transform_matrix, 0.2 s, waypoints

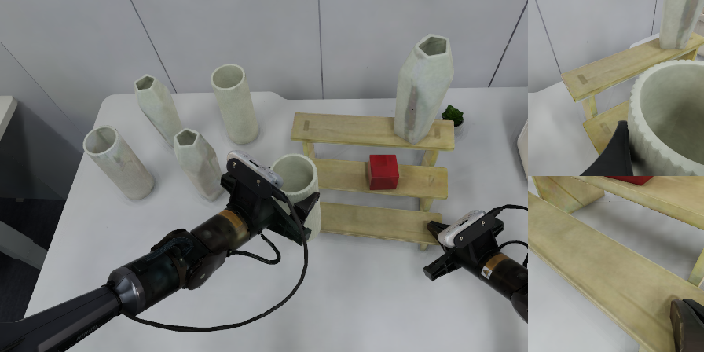R 344 -190 65, 71 51 -49, 60 -80 2, 0. L 332 65 257, 72 -54 -43, -60 -80 0, 74. Camera 5 -2 862, 49 17 -86, 8 -99 -14
right matrix: 0.381 0.597 0.706 0.344 0.304 -0.802 0.514 -0.190 0.873 0.019 -0.487 0.065; gripper: 0.000
left matrix: 0.344 -0.597 0.725 0.332 -0.256 -0.802 -0.540 0.065 0.903 0.000 -0.429 0.257; gripper: 0.074

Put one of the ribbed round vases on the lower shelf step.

right matrix: 0.468 0.586 0.662 0.331 0.332 -0.811 0.483 -0.199 0.819 -0.006 -0.573 0.040
left matrix: 0.304 -0.645 0.701 0.331 -0.254 -0.764 -0.593 0.032 0.918 0.002 -0.396 0.272; gripper: 0.033
